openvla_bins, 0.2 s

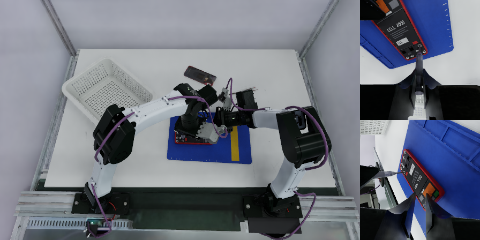R 118 46 1011, -81 13 58, 59 8 81, 23. L 12 47 947, 9 52 85, -43 79 -44, 14. Camera 946, -1 -48 -88

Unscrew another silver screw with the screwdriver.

128 127 128 128 128 128 64 128 128 128 128 121 116 0
